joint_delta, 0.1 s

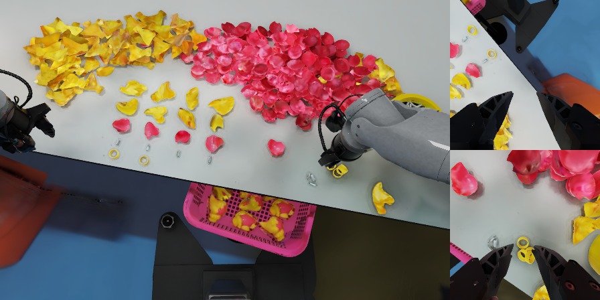R joints 5 -31 -35 -100 105 56 -15, 373 -277 45, 1 0 -100, 51 -86 0, 39. L joints -1 -13 12 -84 10 -42 -74, 389 457 132, 0 0 -100, -64 76 1, 43. Camera 129 1 853, 32 1 -95, 1 -100 -1

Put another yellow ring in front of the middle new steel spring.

R515466435519503450522499 L500500500500500500500501
